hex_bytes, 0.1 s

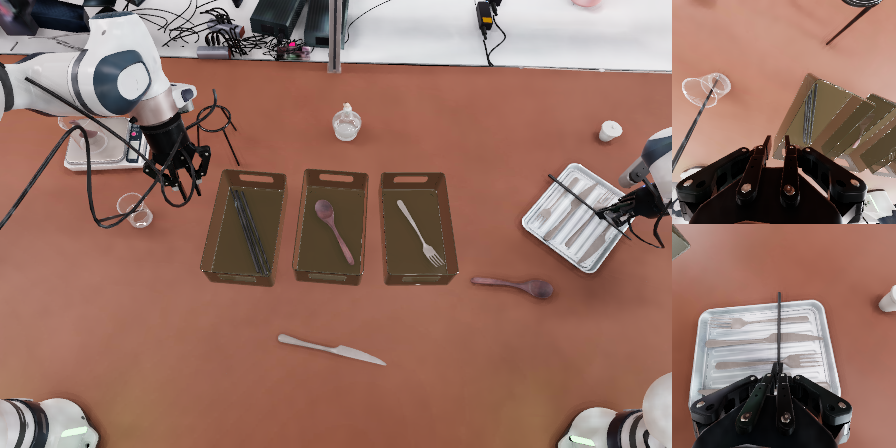R 660 932 500, -24 94 26, 76 1 66, 4. L -289 815 481, 15 92 -36, 95 -3 31, 26. Camera 961, 2 89 45, 100 -2 0

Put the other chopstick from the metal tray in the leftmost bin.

8058037FF800800800FF280F7797C07F07E9803B3A
